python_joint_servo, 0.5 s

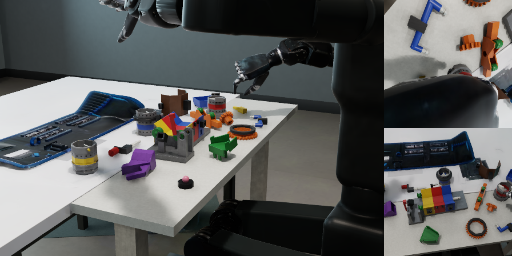R joints -26 -44 23 -11 -63 -18 29, 461 -232 88, 30 7 -95, 53 82 23, 30, tips -33 85 168, -36 138 178, -33 94 115, -52 95 113, -70 99 108. L joints -75 79 -72 -6 17 0 9, 525 274 344, 61 -28 -75, 51 -59 63, 86, tips 2 72 167, 4 172 177, 14 99 111, 32 102 111, 50 107 111. Camera -226 1169 466, 50 -81 -30, -85 -53 0
right.servo_j([-0.456, -0.776, 0.408, -0.193, -1.098, -0.315, 0.509])
right.gripper.move(0.030)
right.move_thumb(-0.033, 0.085, 0.168)
right.move_index(-0.036, 0.138, 0.178)
right.move_middle(-0.033, 0.094, 0.115)
right.move_ring(-0.052, 0.095, 0.113)
right.move_little(-0.070, 0.099, 0.108)
left.servo_j([-1.305, 1.375, -1.252, -0.097, 0.303, -0.007, 0.152])
left.gripper.move(0.086)
left.move_thumb(0.002, 0.072, 0.167)
left.move_index(0.004, 0.172, 0.177)
left.move_middle(0.014, 0.099, 0.111)
left.move_ring(0.032, 0.102, 0.111)
left.move_little(0.050, 0.107, 0.111)

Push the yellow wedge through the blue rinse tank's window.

right.servo_j([-0.532, -0.869, 0.621, 0.034, -1.286, -0.337, 0.338])
right.gripper.move(0.027)
